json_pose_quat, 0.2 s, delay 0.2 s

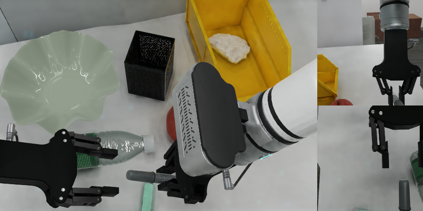R 319 -10 150, 8 52 -85, 99 -14 0, 13. L 332 65 191, -13 -86 -49, -99 14 0, 38. Camera 165 35 666, 46 -10 -88, -22 -98 0
{"right": {"position": [0.319, -0.010, 0.150], "rotation": [0.178, -0.726, -0.631, -0.207], "gripper": 0.013}, "left": {"position": [0.332, 0.065, 0.191], "rotation": [0.381, 0.565, -0.653, 0.329], "gripper": 0.038}}

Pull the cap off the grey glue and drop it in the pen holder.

{"right": {"rotation": [0.179, -0.726, -0.630, -0.208], "gripper": 0.000}, "left": {"position": [0.329, 0.046, 0.182], "rotation": [0.382, 0.564, -0.654, 0.329], "gripper": 0.037}}
